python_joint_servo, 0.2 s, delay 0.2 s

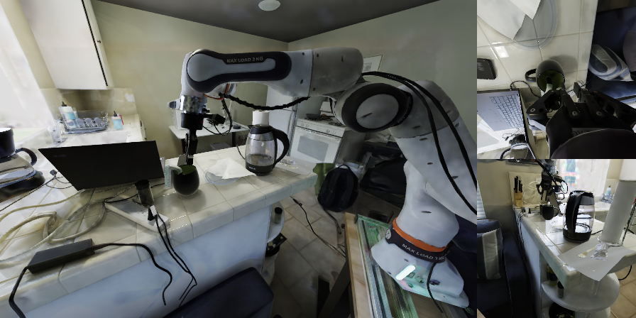R joints 15 42 -3 -54 16 98 -42, 729 228 162, -1 25 -97, -79 59 16, 28. Camera 321 586 407, 45 -79 -42, -86 -50 2
arm.servo_j([0.254, 0.733, -0.055, -0.943, 0.281, 1.708, -0.736])
arm.gripper.move(0.028)

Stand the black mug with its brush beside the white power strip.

arm.servo_j([0.242, 0.665, -0.056, -0.976, 0.279, 1.652, -0.734])
